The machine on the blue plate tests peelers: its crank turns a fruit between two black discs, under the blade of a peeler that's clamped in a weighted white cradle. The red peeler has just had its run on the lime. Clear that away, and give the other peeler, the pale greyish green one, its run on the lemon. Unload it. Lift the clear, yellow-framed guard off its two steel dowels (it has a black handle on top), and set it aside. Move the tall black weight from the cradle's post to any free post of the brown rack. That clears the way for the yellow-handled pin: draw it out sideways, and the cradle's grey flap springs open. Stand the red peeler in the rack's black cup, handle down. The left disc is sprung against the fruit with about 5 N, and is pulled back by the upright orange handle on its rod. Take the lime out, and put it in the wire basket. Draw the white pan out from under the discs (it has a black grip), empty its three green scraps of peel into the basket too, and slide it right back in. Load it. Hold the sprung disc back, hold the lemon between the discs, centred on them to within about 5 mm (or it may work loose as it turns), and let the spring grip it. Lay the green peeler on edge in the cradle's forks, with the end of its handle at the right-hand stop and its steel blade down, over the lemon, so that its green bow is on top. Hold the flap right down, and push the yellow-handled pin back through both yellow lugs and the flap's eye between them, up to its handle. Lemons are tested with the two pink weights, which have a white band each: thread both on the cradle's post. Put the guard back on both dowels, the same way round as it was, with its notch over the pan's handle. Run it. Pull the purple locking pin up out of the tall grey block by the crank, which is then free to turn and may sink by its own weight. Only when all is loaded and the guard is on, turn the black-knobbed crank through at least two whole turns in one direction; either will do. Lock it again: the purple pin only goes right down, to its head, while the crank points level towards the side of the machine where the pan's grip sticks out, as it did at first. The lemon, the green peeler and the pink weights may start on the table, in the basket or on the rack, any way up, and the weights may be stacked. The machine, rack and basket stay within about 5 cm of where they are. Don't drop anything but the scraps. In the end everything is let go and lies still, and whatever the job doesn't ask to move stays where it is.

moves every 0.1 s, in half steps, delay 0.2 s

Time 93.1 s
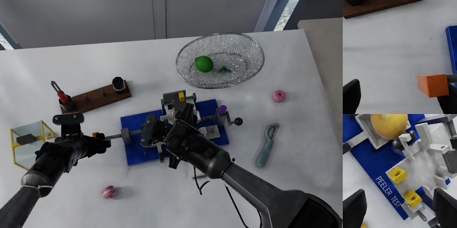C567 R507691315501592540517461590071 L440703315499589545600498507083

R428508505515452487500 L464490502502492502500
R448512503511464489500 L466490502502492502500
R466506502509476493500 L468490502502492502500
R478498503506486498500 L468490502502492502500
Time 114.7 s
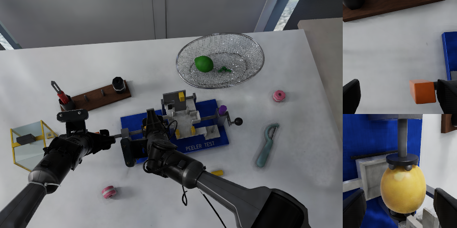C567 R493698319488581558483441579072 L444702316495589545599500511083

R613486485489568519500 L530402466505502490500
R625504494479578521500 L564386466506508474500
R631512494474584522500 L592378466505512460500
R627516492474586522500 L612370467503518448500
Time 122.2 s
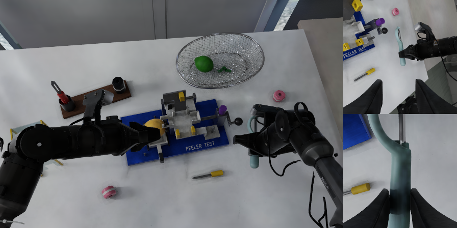C567 R558696301484599503599516495022 L493643298577558528564427475036

R387426477543436545490
R387424477545436545490
R387422477547438543490
R389420477549440541490
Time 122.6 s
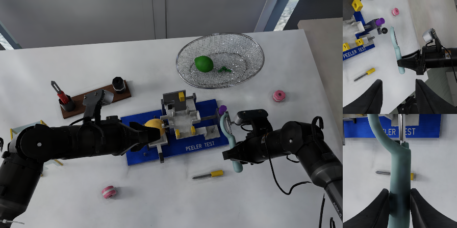C567 R542686297457590512587537533022 L493643298577558528564427475036

R401426482546450537490
R415432486542458533490
R435442490534468526490
R446450493529474520490
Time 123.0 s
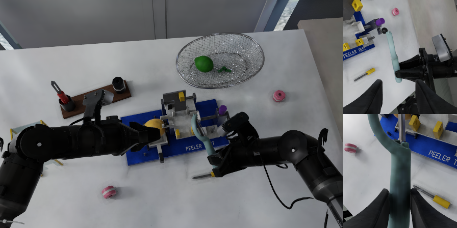C567 R527677294437576516564540565022 L493643298577558528564427475036

R464464496519484513490
R478474499511492509490
R486478501508498507490
R490480501506498506490
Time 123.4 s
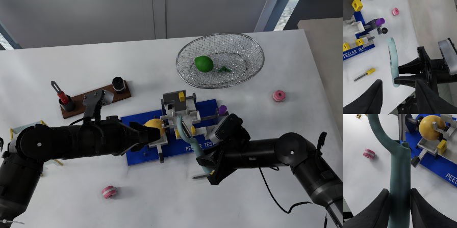C567 R522673293430570516554537575022 L493643298577558528564427475036

R490480501506498506490
R490480501506498506490
R490484501504498506490
R494488502
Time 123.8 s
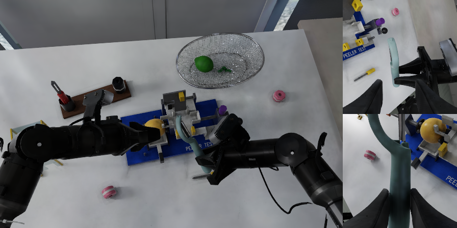C567 R521673293429569516554537576022 L493643298577558528564427475036

R496492502
R498494500
hold
hold
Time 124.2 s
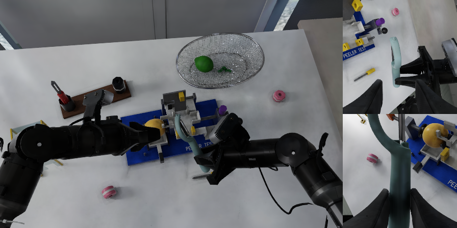C567 R520671293428567517553537576022 L493643298577558528564427475036

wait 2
L518516503496494502500
L534534508494490506500
L555546520494482506500
L566556530493478508500
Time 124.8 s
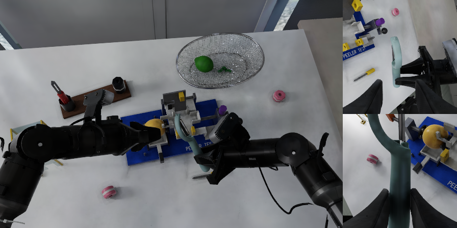C567 R520671293428567517553537576022 L495643298576558529564427477036

L560554532498480506500
L552546531500486504500
L536536524502492502500
L527532518
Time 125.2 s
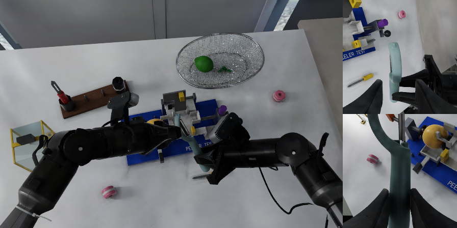C567 R520671293428567517553537576022 L506651302572561533568428485036

L515520511
L508512507
L502506502
L500506500
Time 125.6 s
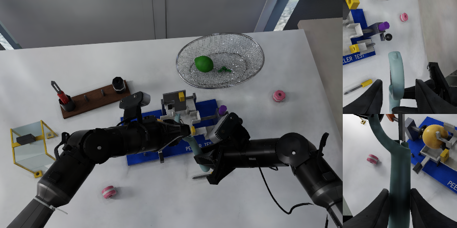C567 R520671293428567517553537576022 L509655304571562534569429486036

L500506500
L500506502
L500504500
hold
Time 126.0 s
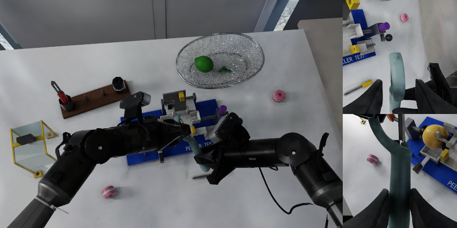C567 R520671293428567517553537576022 L509655304571561535569429486036

hold
hold
hold
hold
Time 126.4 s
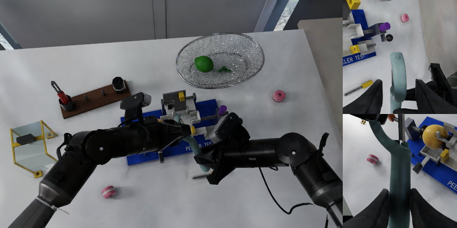C567 R520671293428567517553537576022 L509656304571562535569429486036

L500500500500500500465
L500500500498500500465
L500500500500500500479
L500500500500500500489
L500500500500500500489
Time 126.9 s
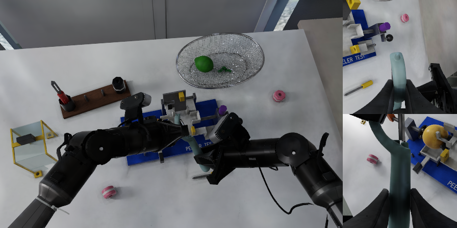C567 R520671293428567517553537576022 L509656304571562535569429486012

L500500500498500500489
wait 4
R500500500500500500523
R500500500500500500523
R500500500500500500519
hold
L500494502
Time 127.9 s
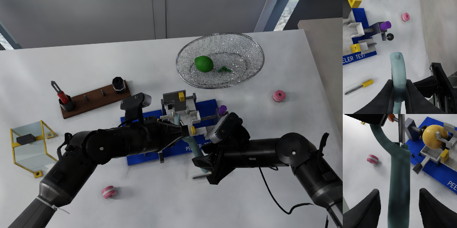C567 R520671293428567517553537576044 L509656304570562534569429487012

L500494502
hold
R518482499502500498500
R536460496
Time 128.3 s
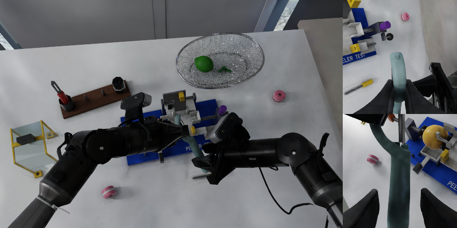C567 R520671293428567517553537576044 L509656304571562534569429487012

R559482488505492488500
R577516481508482476500
R573574487514466463500 L491506511486486497490
R564614496521452453500 L484512523470474494490
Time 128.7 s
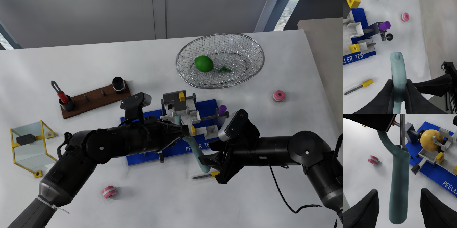C567 R527666293429568518551532579044 L509656304571562534569429487012

R554636503523440449500 L478524531454460491490
R554644507521434449500 L472536534447454491490
R549636513521432453500 L472542534443450490490
R547630515519430455500 L472542532443448490490
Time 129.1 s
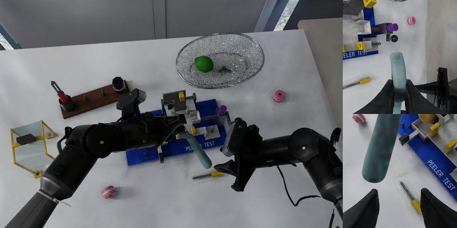C567 R536683293443582509530511595044 L507658308567566534566426514012

R541614511512436463500 L472542532443448490490
R538598506510442469500 L472542532445446490490
R530576504506454476500 L470542532445444490490
R524560502503464482500 L470542530446444493490
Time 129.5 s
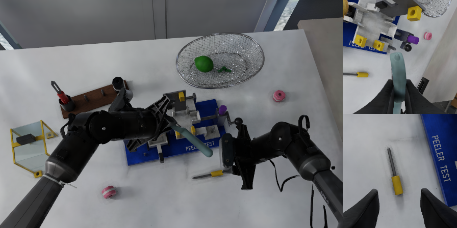C567 R542700296459591499495499600044 L502665313561573531552434554012

R516538499501478488500 L470542530446442493490
R510522499500490494500 L470542530448442493490
R508512499498496496500 L470542532448440493490
R506510498 L470542532450440495490
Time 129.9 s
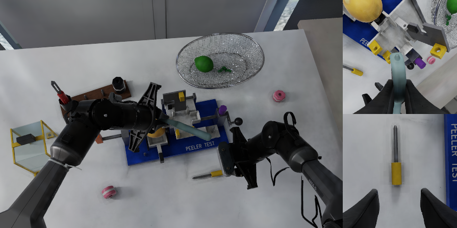C567 R544706297465593495481498598044 L498671318555579528526453584012

R506510496 L470542530452438495490
R506510496 L470542530452438495490
R506508496 L477558519462452498490
R504506496 L484574505470466500490
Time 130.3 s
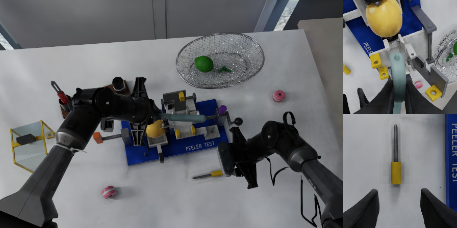C567 R545707297465594495480498598044 L493678324548584524493476597012

R502504498 L494566500484484501490
R502504498 L498552502492492501490
L502530504
L502514502
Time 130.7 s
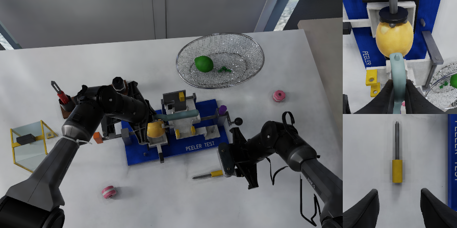C567 R545708296466594494479499598044 L491687325545587520479488597012

L500508500
L500506498
L500506498
L502506498
L500506498
L500504498
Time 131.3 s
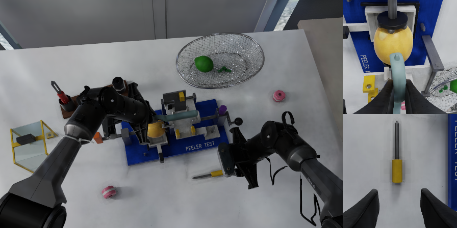C567 R545708297466594494480499598044 L491688326544587520479488597012

hold
hold
hold
hold
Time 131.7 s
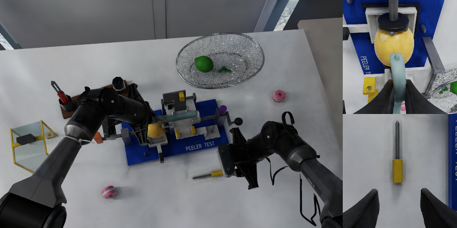C567 R545708296466594494480499598044 L491689326545587520478489597012

L500514498500498500490
L498528498498496502490
L500530498
L502526500
L506520502
L508518503502502500490
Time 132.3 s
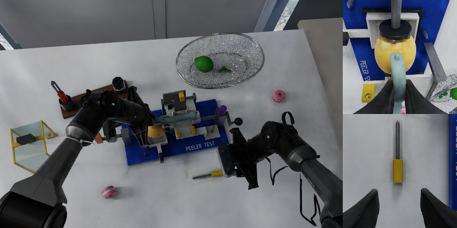C567 R545708296466594494480499598044 L491693325543588520476489597012

L512512503
L516510505
L512506503
L510504503
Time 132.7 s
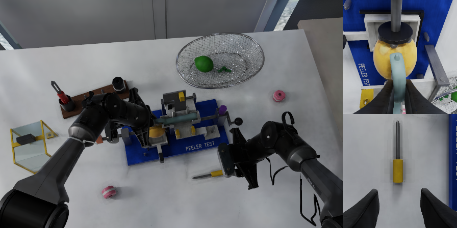C567 R545708296466594494480499598044 L492694326544588521477489597012

L508504503
L506502502
L506502502
L506502502
L506502500
L506502500
L506502500
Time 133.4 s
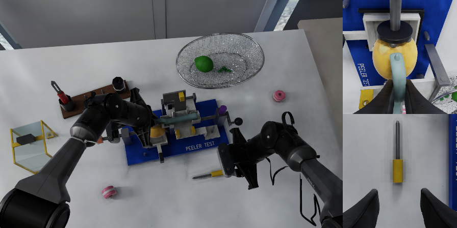C567 R545708296466594494480499598044 L492695326544588521477489597012

L506502500
L504502500
L504502500
L504502500
L504502500
L504502500
L504502500
L504502500
L504502500500500498519
L504500500500500498519
L504502500500500498515
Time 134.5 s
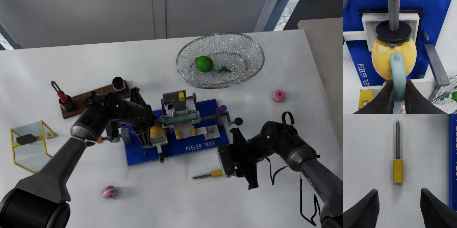C567 R545708296466594494480499598044 L492695326543588521477488597015

L494494500
L488492501
L490492501
L492494499
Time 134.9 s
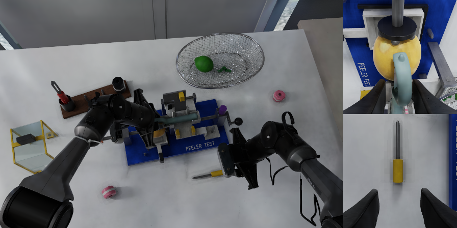C567 R545708296466594494480499598044 L494696326544587520478489597029

L482472497
L474452494502500500500
L467442488506508502500
L465440484510518505500
L472462496529548510500
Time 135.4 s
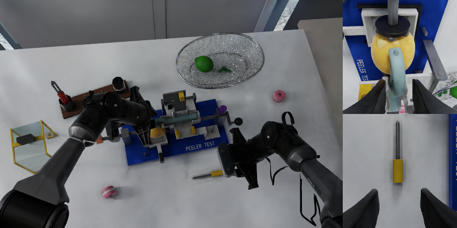C567 R545708296466594494480499598044 L491690326545586522477487596029

L479484511545574515500
L486496523561592518500
L490498527567596518500
L492498530573596521500
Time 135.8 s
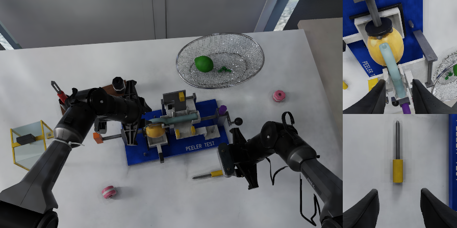C567 R545708296466594494480499598044 L487684327548584524511467594029

L494500532575594523500
L494502532576592527500
L494502534576590527500
L492502534578588531500
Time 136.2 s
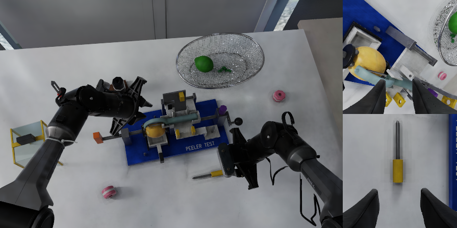C567 R545708296466594494480499598044 L486682332554578530558439554029

L492502534580586533500
L492500534582582535500
L492498534584580535500
L492500534584578539500
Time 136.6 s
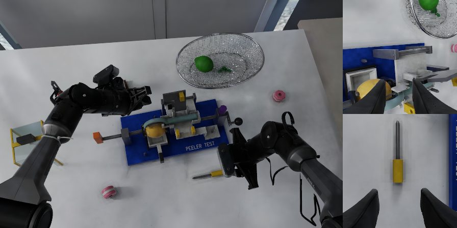C567 R545708296466594494480499598044 L485681337559573535580441491029

L492502534583576541500
L494504528572564539500
L494504524562554532500
L495506518546538525500
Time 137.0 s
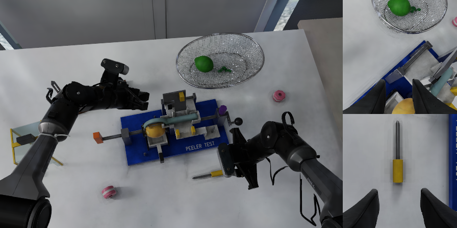C567 R545708296466594494480499598044 L483680342561567542572475435029

L495506514535530520500
L497510508519516511500
L498512504508508507500
L498510504
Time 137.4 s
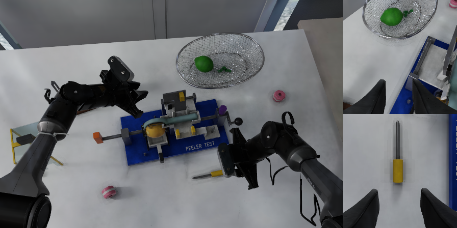C567 R545708296466594494480499598044 L483679344562565545559500419029

L498512502
L498512502
L498510502
L498508502
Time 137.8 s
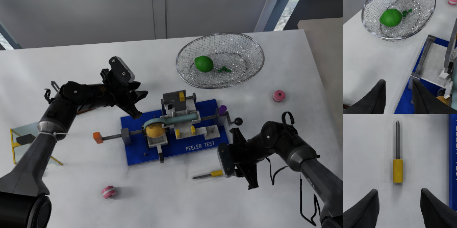C567 R545708296466594494480499598044 L483680345562565545558501418029

L498506502
hold
hold
hold
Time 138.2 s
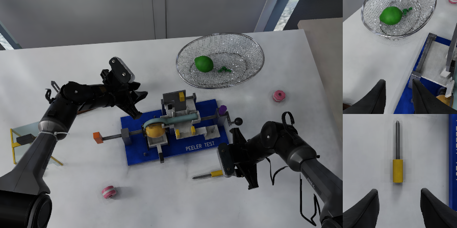C567 R545708296466594494480499598044 L483681345562565544558500419029

hold
R494522494 L517498517500500500471
R489544487498502500500 L534496536502500498471
R483560485 L554498532502500498484
R477566490 L569500515
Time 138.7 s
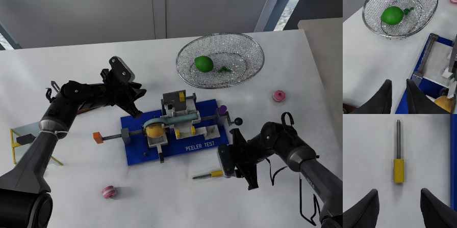C567 R545711295467594493480500598044 L483681348561565545559500419000

R476558496 L574502499
R478550499 L572500495
R480536505 L557504494
R481526511504502502500 L545508493498500500500
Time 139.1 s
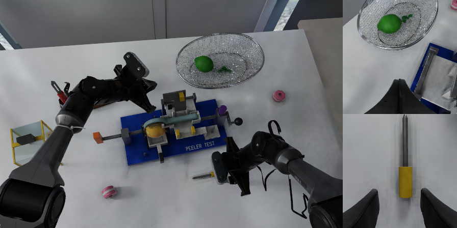C567 R542721293467594493480501598044 L494682349562565545558500419000

R485514509 L526506494
R490506507 L514502497
R494500504 L508496501
R496500502 L506494500
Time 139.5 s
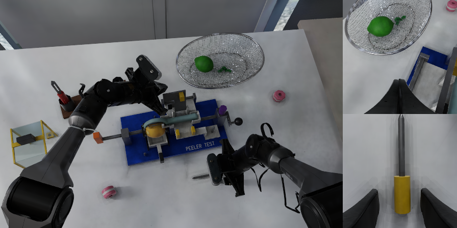C567 R540724294467594494481500598044 L499684348562565544559499419000

R496500502 L506494500
R496500502 L506494500
L506496500
L504496500
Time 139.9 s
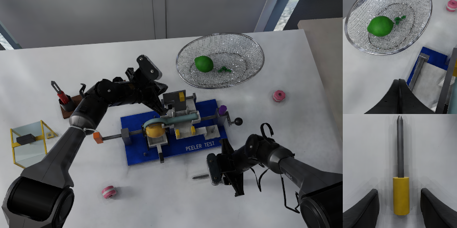C567 R540724294467594494481499598044 L499684348562565544559499419000

hold
hold
hold
hold
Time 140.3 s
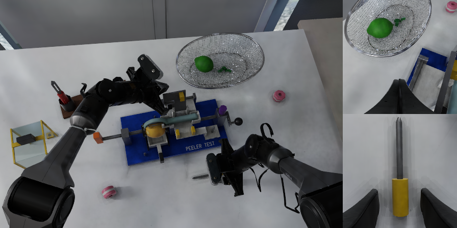C567 R540724294466594494481499598044 L500683348562565544559500419000

R500500500500500500460
R500500500500500500460
R502500500500500500470
R502500500500500500486
R502500500500500500486
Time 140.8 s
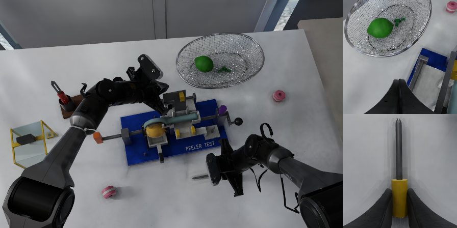C567 R539724294466594494481499598015 L500683348562565544559500419000

R500500500500500500486
R500474504 L501496480
R499448508502500500490 L505492460498500502500
R499416510 L508486442
R501394512 L512478435
R515392545508500503490 L513482431
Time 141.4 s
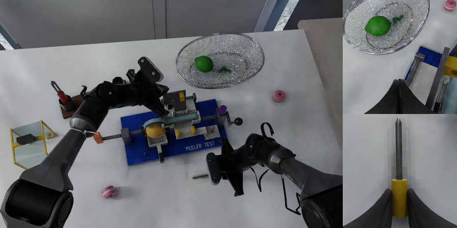C567 R539720295466594495481499598015 L500683344561566544559499419000

R531398580512502503490 L513492427
R543404611516502503490 L517504423
R548406623518498501490 L519512423
R545426617516496499490 L521524425496502498500
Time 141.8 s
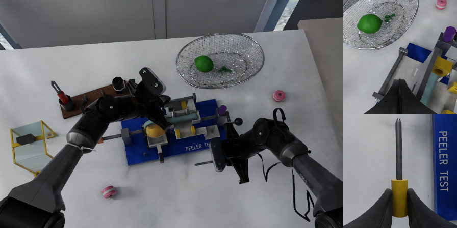C567 R542704306464593501482492598015 L501680335560566545560501420000

R539442609514494499490 L523534425
R513486571508494499490 L522546433496504498500
R491520540 L520552439496504498500
R477524511498498498490 L515550453
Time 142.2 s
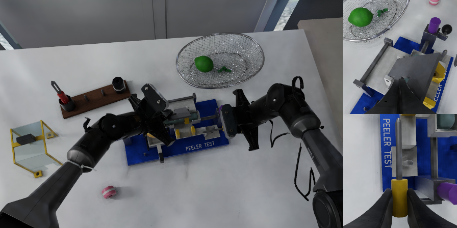C567 R546696325463592508481484597015 L503684326559565547561501421000

R470512504 L510546463
R478496503 L510536475498504498500
R490490505 L509530483
R498488506 L507524488
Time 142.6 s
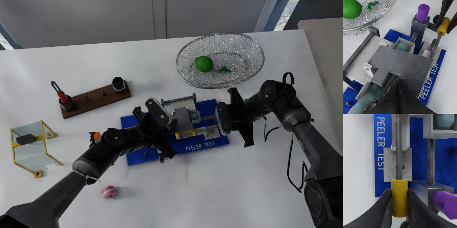C567 R542700325463593505479487597016 L505690321561564546560501420000

R502488506 L503520488
R502488506 L501518488
R502488506 L499516490
R502490506 L499516490
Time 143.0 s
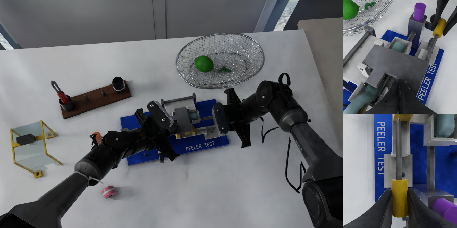C567 R542700324463593505479487597016 L506691321562564546560501420000

R502490506 L499516490
R502492504 L499514490
R500494502 L499512492
R500496500 L500506494
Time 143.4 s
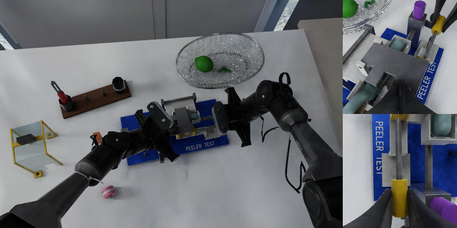C567 R542700325464593506479486597016 L506692320561565546560500420000

hold
hold
hold
hold
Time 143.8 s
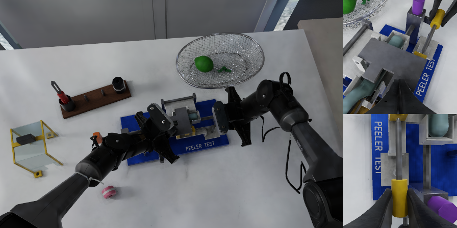C567 R542699325464593506479485597016 L505693319561565545560500420000

R496500500 L500502500
R492502499500502498490 L500504500
R488500499
R486500499 L502500500502502500500
R484500499
R484500497
R490500499
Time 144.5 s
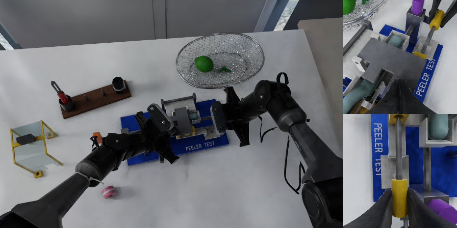C567 R541699325465593506480486597016 L506693319561565545559500419000

R494500500
hold
hold
hold
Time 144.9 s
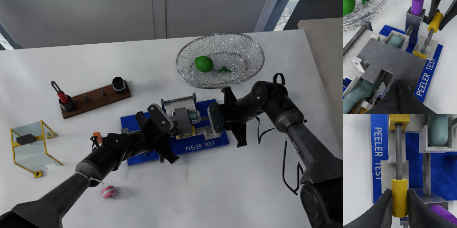C567 R539699325465593506480486597016 L506693319561565545559501419000

R488500499
R478500499
R470498498
R468498498
R466498496
R464498496502500502490
